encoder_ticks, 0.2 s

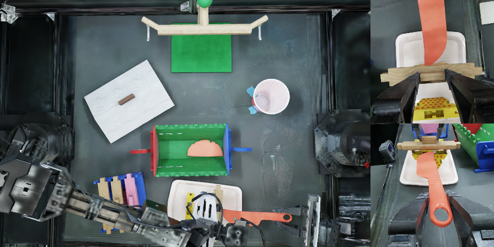R joints 83 16 56 -86 77 162, -204 -235 74, 11 97 -24, 99 -11 2, 21. L joints -22 28 -13 10 47 -23, -196 -67 93, -5 -45 -89, -99 10 0, 33. Camera 5 0 900, 7 2 -100, -1 -100 -2
2997,2235,2690,1074,2929,3891,21,1793,2369,1903,2160,2586,1792,33

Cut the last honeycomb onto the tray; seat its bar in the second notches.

3059,2188,2682,1150,2938,3833,0,1792,2367,1900,2157,2591,1795,0
